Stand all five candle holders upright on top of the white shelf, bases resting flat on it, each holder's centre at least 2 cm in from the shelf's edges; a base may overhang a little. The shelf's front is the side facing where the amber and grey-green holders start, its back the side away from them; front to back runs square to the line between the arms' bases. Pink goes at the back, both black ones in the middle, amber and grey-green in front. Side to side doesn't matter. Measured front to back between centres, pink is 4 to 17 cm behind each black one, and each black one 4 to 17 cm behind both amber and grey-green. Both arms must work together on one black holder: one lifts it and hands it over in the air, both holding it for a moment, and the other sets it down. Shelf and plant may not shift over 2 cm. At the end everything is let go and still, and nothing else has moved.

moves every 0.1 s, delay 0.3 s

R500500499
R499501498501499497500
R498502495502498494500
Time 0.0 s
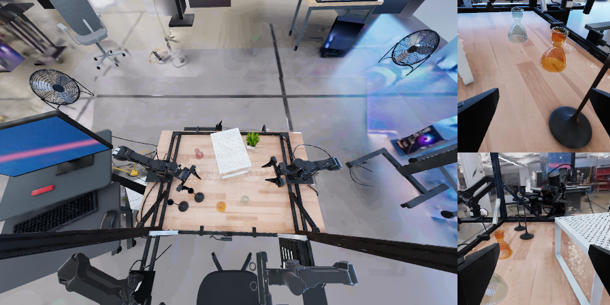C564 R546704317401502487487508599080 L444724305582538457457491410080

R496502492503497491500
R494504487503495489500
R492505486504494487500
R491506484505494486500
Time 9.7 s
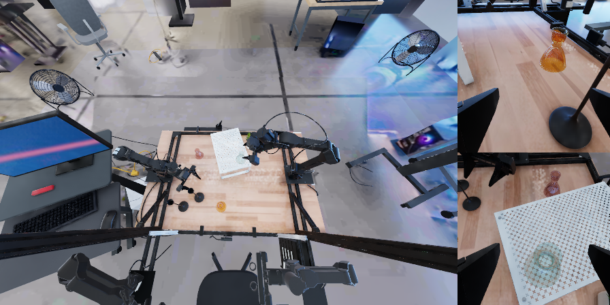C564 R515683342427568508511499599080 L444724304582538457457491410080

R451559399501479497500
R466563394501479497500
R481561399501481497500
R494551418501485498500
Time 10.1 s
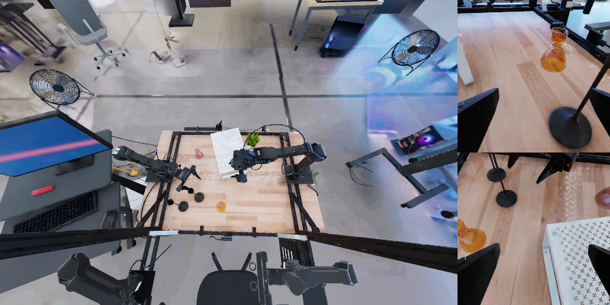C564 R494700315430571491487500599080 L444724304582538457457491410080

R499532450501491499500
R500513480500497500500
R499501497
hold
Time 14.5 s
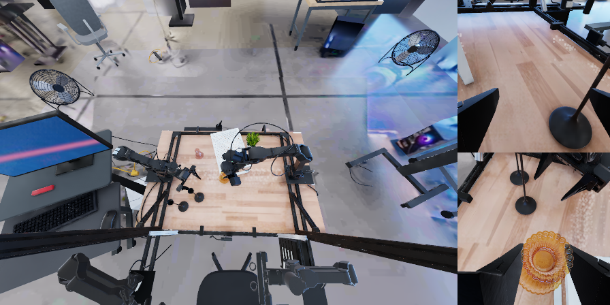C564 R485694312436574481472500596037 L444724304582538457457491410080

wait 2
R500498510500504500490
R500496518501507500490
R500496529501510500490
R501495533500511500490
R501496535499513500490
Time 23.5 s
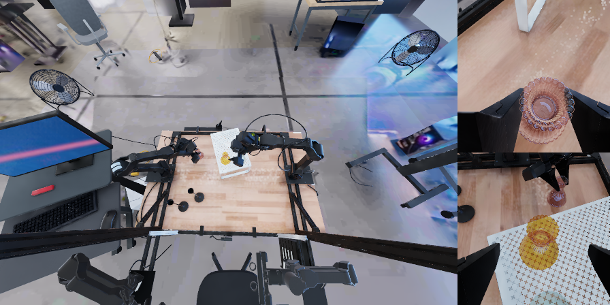C564 R496690344429570509512500599080 L438734371556573540558500419035

L503464502
L509451504
L513444506501501499490
L519443509500502499490
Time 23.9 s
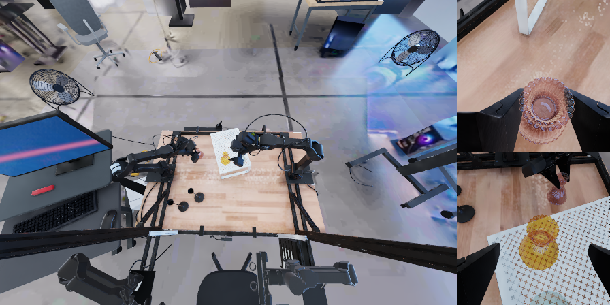C564 R496690344429570509512500599080 L438729371555574539558500419035

L524447512500502500490
L530451515500503500490
L534453517501503499490
L535459518501503499490
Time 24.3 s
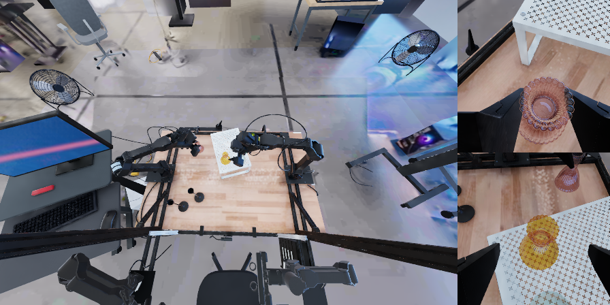C564 R496690344429570509512500599080 L444708374556573539557500418035

L536465517500503499490
L522480511
L507493504
hold
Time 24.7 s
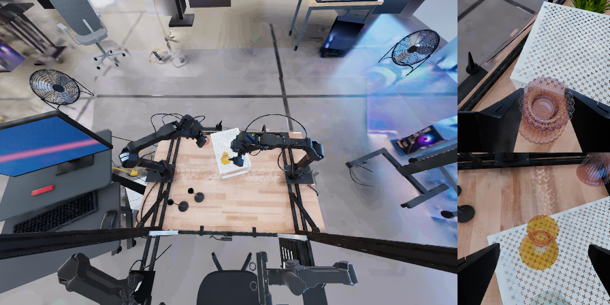C564 R496690344429570509512500599080 L458691381557573537554500416035

hold
hold
hold
L504498502
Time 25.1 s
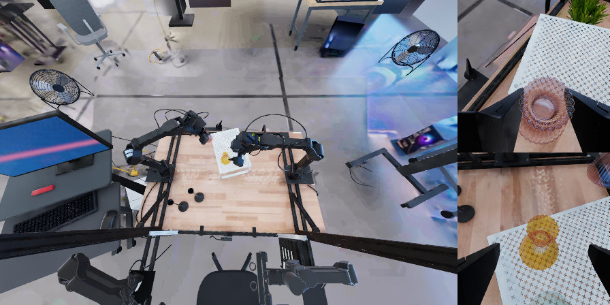C564 R496690344429570509512500599080 L461688383558574536553499415035

L513497506500501500490
L526494512
L538494517500501500490
L546496520500501500490
L552500522501502500490
L554505522
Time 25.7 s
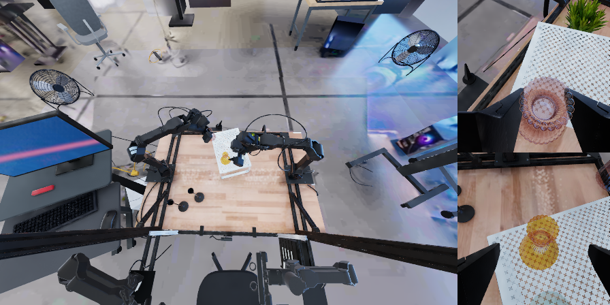C564 R496690344429570509512500599080 L469687386558574535552499414035

L554510520500501500490
L550514516500501500490
L543514512
L532513510500501500490
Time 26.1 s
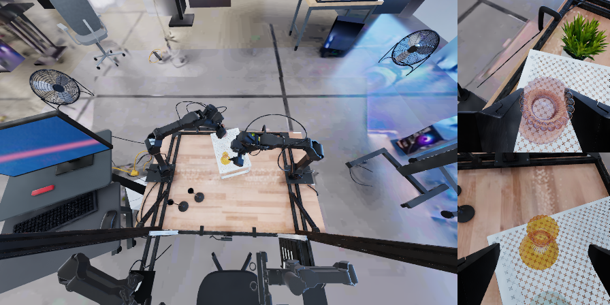C564 R496690344429570509512500599080 L489689393559574533549500413035

L519509506
L508503503
L502500501
L501498501
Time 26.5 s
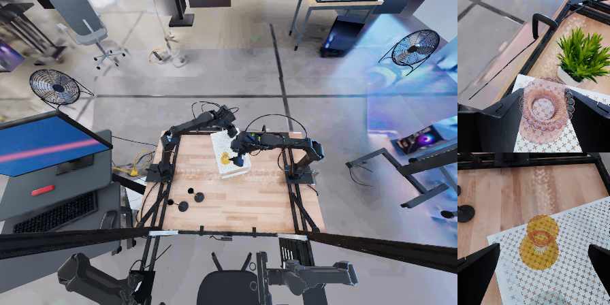C564 R496690344429570509512500599080 L505695398559574532548500412035

hold
hold
hold
hold
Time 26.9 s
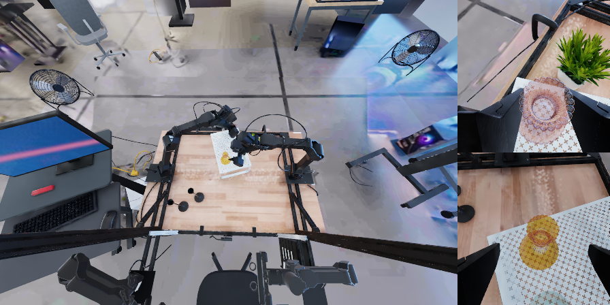C564 R496690344429570509512500599080 L506696398559574532548500412035

L500504500
L499510500
L500510500
L500507500
L500506500
L500505500
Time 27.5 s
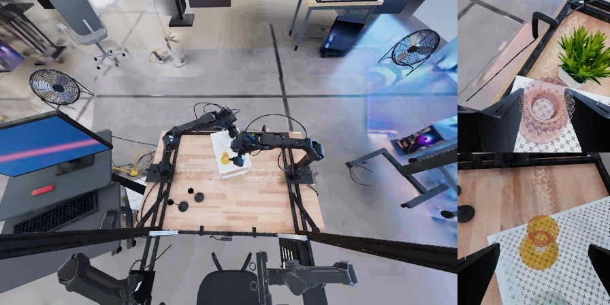C564 R496690344429570509512500599080 L506698398558574532548500412035

L500504500
L500503500
L500503499500500500540
L500502499500500500540
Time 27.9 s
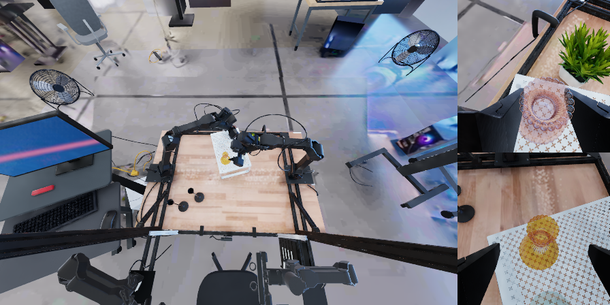C564 R496690344429570509512500599080 L506700398559574533548500412035

L495497497500500500540
L490491495500501500521
L481482490500504499506
L473475486500506499500
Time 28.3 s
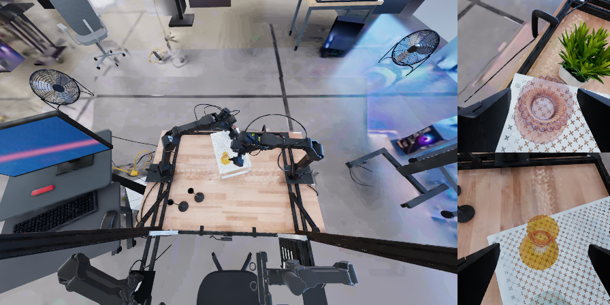C564 R496690344429570509512500599080 L506701398559574533548500412065

L467471483501510498500
L463468481502512497500
L464471482502513496500
L466473483501514496500
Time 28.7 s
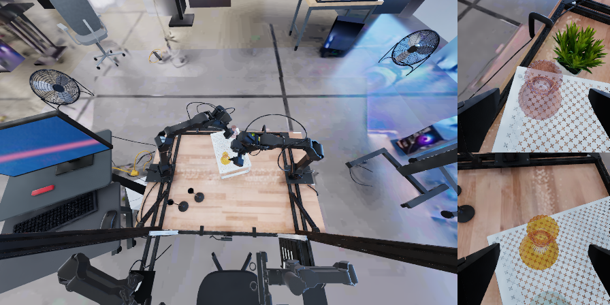C564 R496690344429570509512500599080 L498692394562572529543499410078

L481485489500509498500
L493495497500503499500
L500502499
L500502501
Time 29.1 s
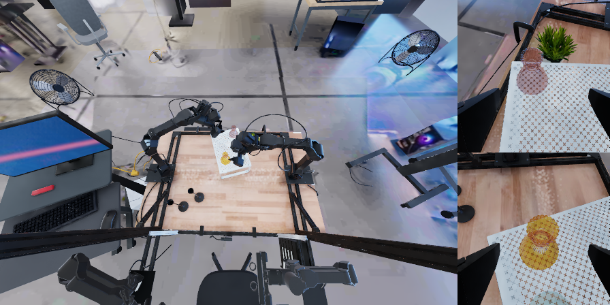C564 R496690344429570509512500599080 L484680388571568518526499404078

hold
hold
hold
L500501492500502500500
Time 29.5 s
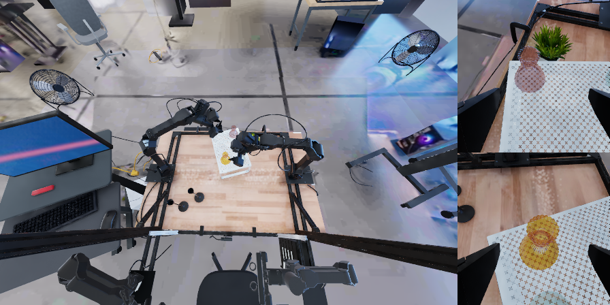C564 R496690344429570509512500599080 L484680387571568517525498403078

L500501470500510500500
L498502441500519499500
L491504415499528498500
L481507398499535497500
L468511391498539496500
L455514390498541495500
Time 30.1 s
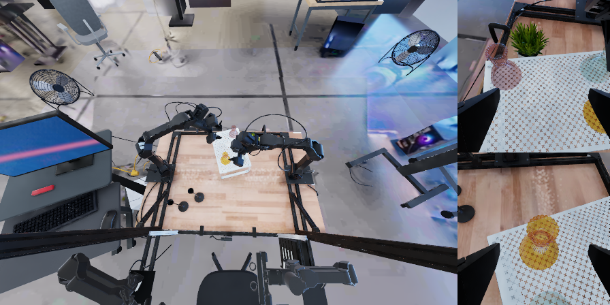C564 R496690344429570509512500599080 L483680371574567505508498400078

L444517396497541494500
L437520409497539494500
L437520424496536494500
L442519442496530495500
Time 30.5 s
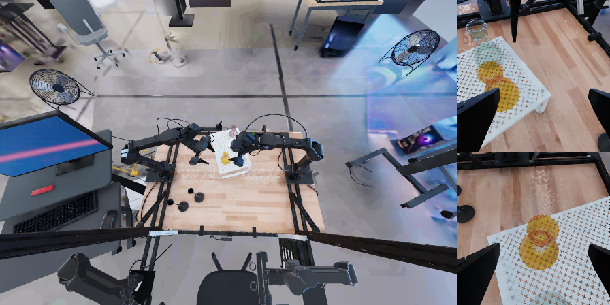C564 R496690344429570509512500599080 L468684328569562463455496411078

L454515460496523496500
L471510478498514497500
L489504492499505498500
L498501498
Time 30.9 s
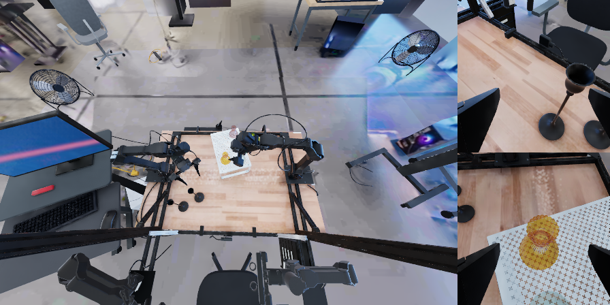C564 R496690344429570509512500599080 L444691300548554431420496440078

hold
hold
hold
hold
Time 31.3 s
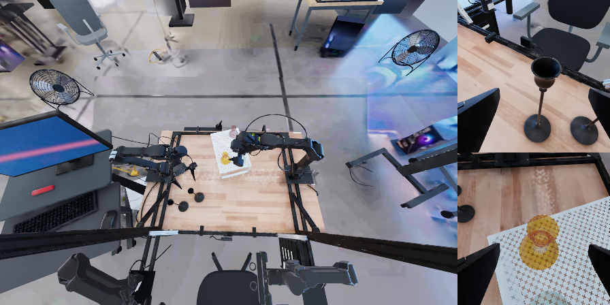C564 R496690344429570509512500599080 L439693297544552427415497447078

hold
L502502497
L503504494
L504506491500501500491
L505506491500501500491
L505506491500500501489
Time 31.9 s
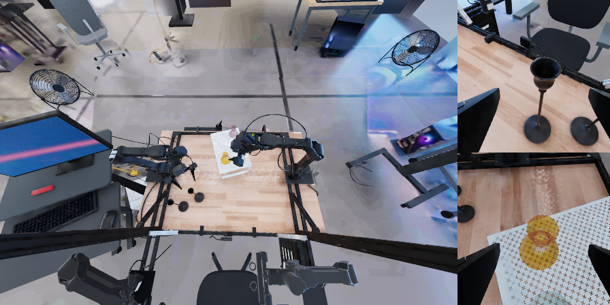C564 R496690344429570509512500599080 L439693296544552427415498447078

L505506491500500501494
L505506492500500500491
L505506492500500500494
L505506491500500500492
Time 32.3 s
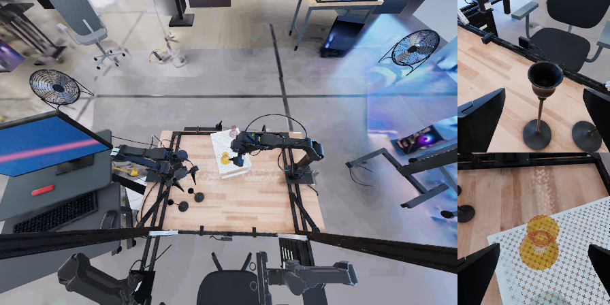C564 R496690344429570509512500599080 L441695292543552427415497448067

L505506491500500500494
L505506492500500500491
L505507492500500501494
L503504495500500500460
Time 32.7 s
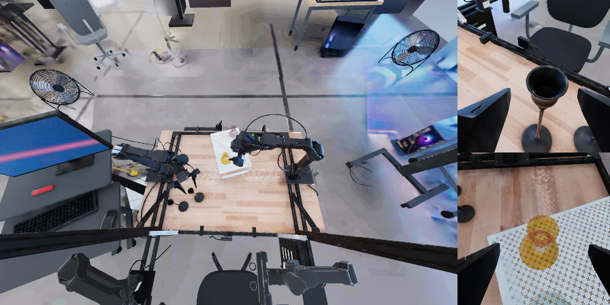C564 R496690344429570509512500599080 L443698289543552427415498448057

L502501498500500500460
L500501499500500500462
L500501499500500500475
L500502499500500500475
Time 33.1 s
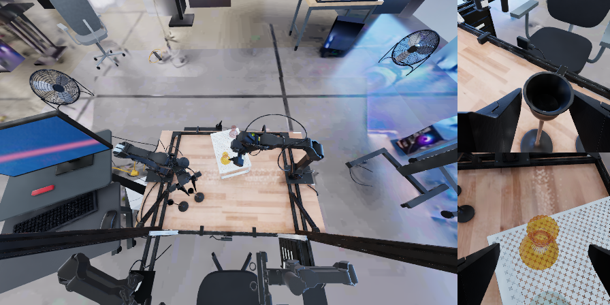C564 R496690344429570509512500599080 L444700286543552427415498448032

L501501500500500500475
L501495503500499501490
L502488506500497500490
L504477517500491500490
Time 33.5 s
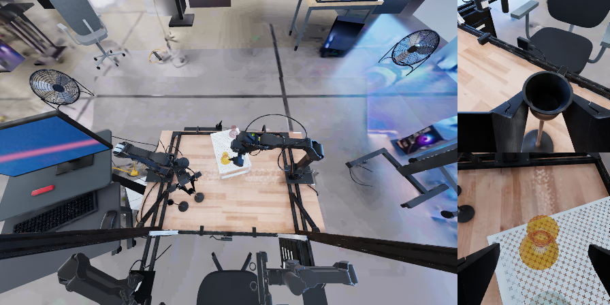C564 R496690344429570509512500599080 L444700286544552427415498448026

L506469526500486500490
L508465534500482500490
L508466536500482500490
L508465537500481499490
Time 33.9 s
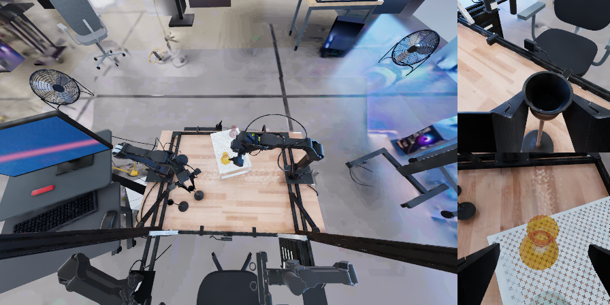C564 R496690344429570509512500599080 L446694290549553431419498441026

L508466537500481500490
L508467537500481500490
L508468538500481500490
L508469538500481500490
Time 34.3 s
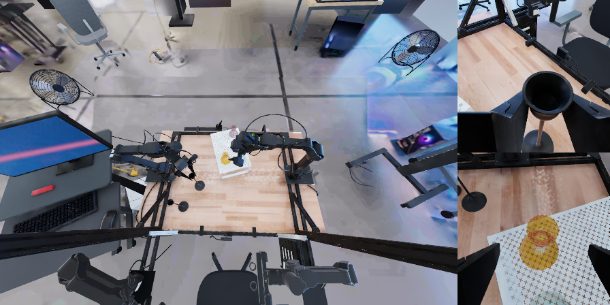C564 R496690344429570509512500599080 L449680305565553446437498422026

L507468538500481500490
L508468538500481500490
L508469537500481500490
L507470536500481500490
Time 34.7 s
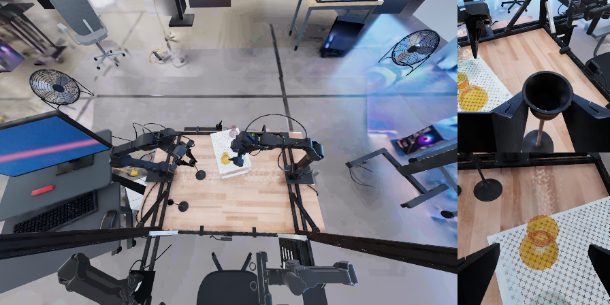C564 R496690344429570509512500599080 L452667320577553465460498409025

L507472536500482500490
L504483521500489500490
L502494507500496500490
hold
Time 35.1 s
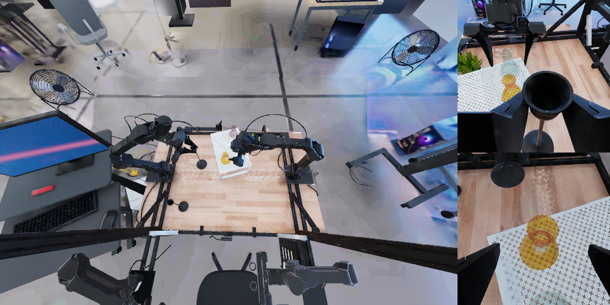C564 R496690344429570509512500599080 L456655335584553486485499401025

hold
hold
hold
hold
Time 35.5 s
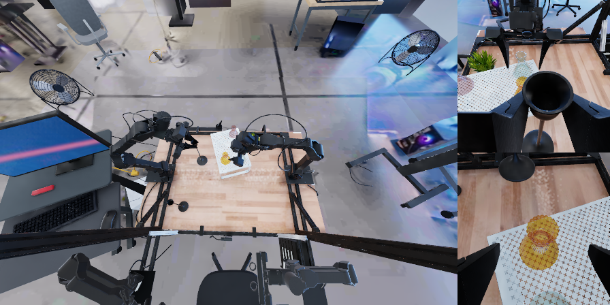C564 R496690344429570509512500599080 L456652338584553492491499400025

L508500508500497500490
L526502529500489500490
L546507554500479501490
L558513572500472501490
L556517577500471500490
L545517569500474499490
L528512545500483499490
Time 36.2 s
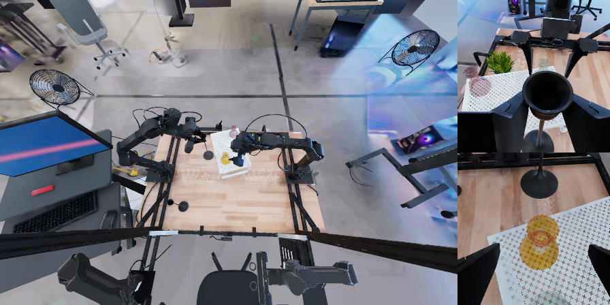C564 R496690344429570509512500599080 L469655352584554508510499401025

L511505518500493499490
L502499503
hold
hold
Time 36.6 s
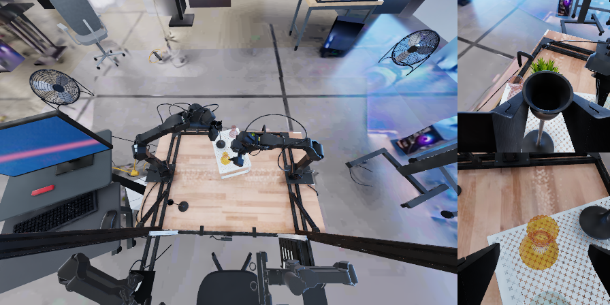C564 R496690344429570509512500599080 L485661375577554533540499408025

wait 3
L500505500
L500509500
L500510500
L499508500
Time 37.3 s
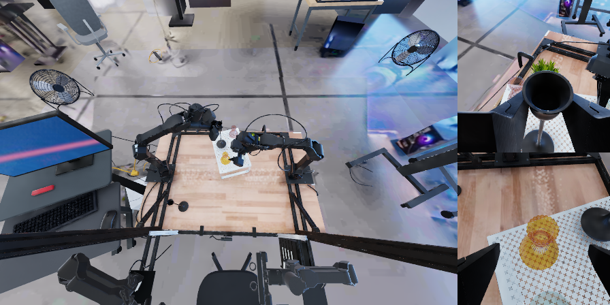C564 R496690344429570509512500599080 L485661376577554533540499408025

L500507500
L500507501
L500504500
L500503500
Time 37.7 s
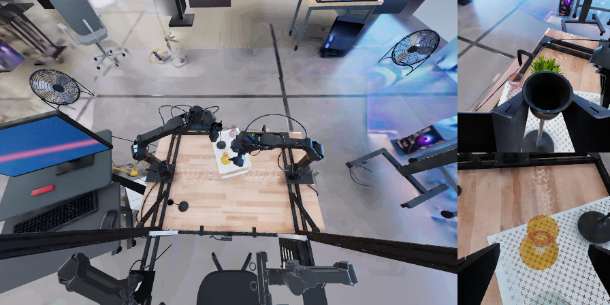C564 R496690344429570509512500599080 L485665375577554533540499408025

L500501499500500500540
L500500500500500500540
L496498498500500500540
L493495496500500500529
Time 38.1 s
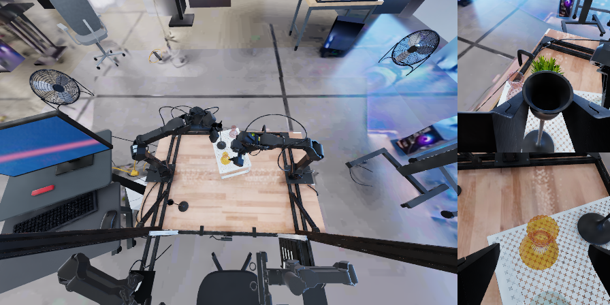C564 R496690344429570509512500599080 L485666376578553533540499408028

L486490493500500501515
L480485491500500501507
L476481489500502501500
L475480487500503501500
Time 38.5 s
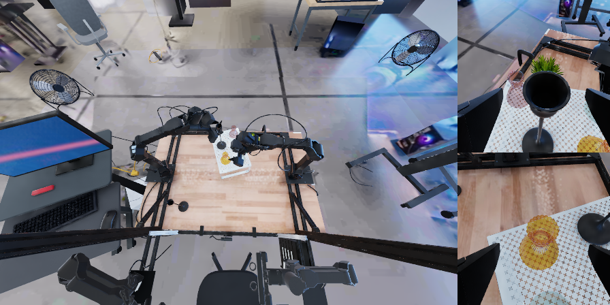C564 R496690344429570509512500599080 L483665375578553533540499408075

L485488492
L495496497
hold
hold
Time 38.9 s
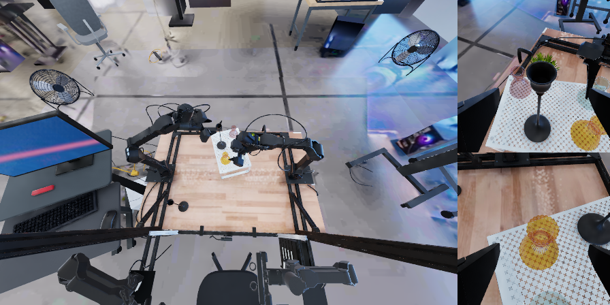C564 R496690344429570509512500599080 L474657370578554532538500407079

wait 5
L501502494499502500500
L501505477499508501500
L499508453500516501500
L494513432500524501500
L487518417500531501500
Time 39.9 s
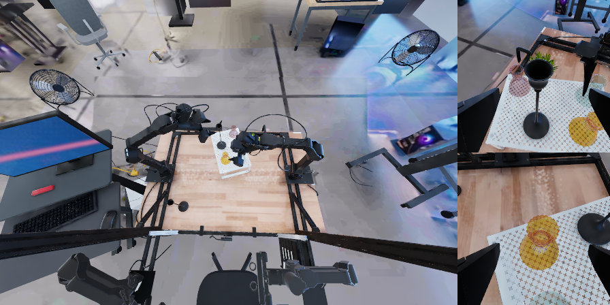C564 R496690344429570509512500599080 L474657368578555530536499407079

L476523407500536501500
L463527402500539500500
L451530405500541500500
L441533412500542500500
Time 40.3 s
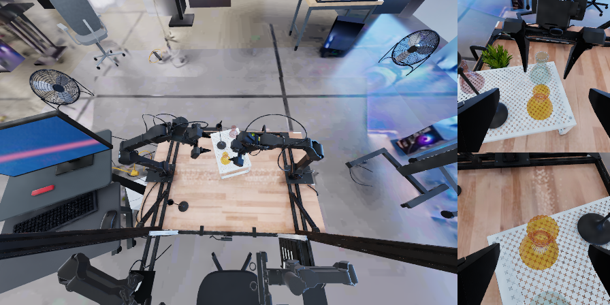C564 R496690344429570509512500599080 L470663340583556500501499400079

L433535423499542499500
L429536435499541499500
L431534449499537499500
L437532462498533499500
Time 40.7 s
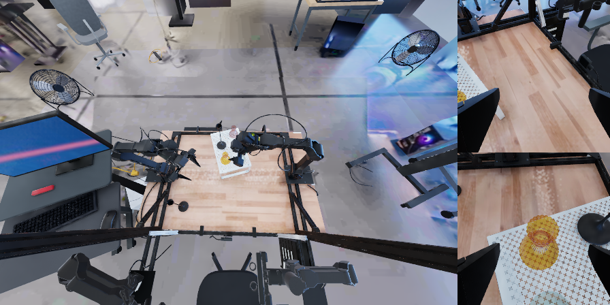C564 R496690344429570509512500599080 L449675304569556455446498416079

L446527474498527499500
L459520484498520499500
L475511491499513499500
L490504497499505500500
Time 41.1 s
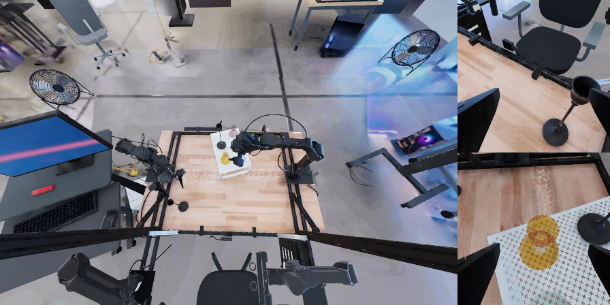C564 R496690344429570509512500599080 L422689285540554426413498452079

L498500499
hold
hold
hold
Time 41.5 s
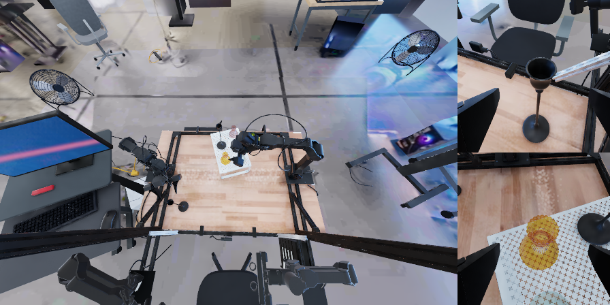C564 R496690344429570509512500599080 L414693281528552420406498466079

L501502497500500500496
L503504493
L503506491500500500492
L504506491500499500494
L504506491500499500491
L504506491500500500494
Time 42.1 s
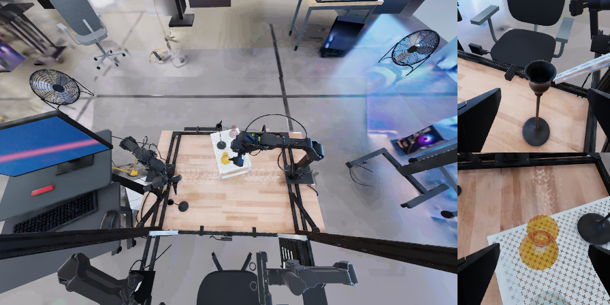C564 R496690344429570509512500599080 L414693280529551419406499466075

L503506491500500500491
L503506491501500500494
L504505491500500500491
L504505491500500500494
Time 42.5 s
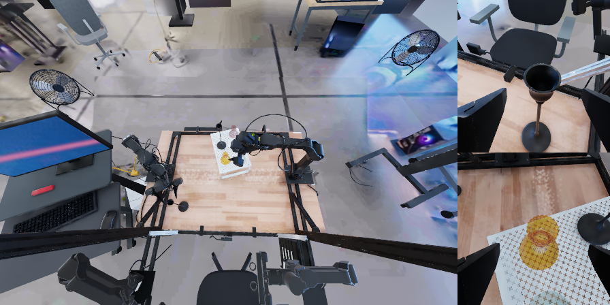C564 R496690344429570509512500599080 L415696276529552420406498466065

L503506490500500500492
L503507490500500500494
L503504494500500500460
L502501498500500500460
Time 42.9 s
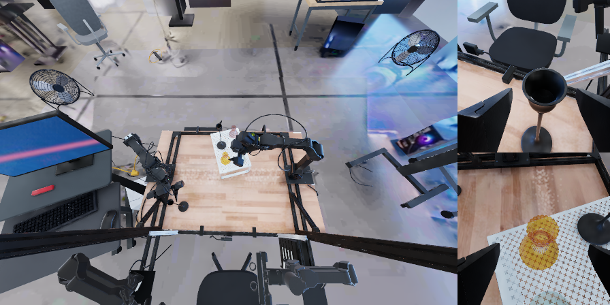C564 R496690344429570509512500599080 L417699272528553420406499466054

L500500500500500500462
L500500499500500500475
L500501499500500500475
L500501499500500500475
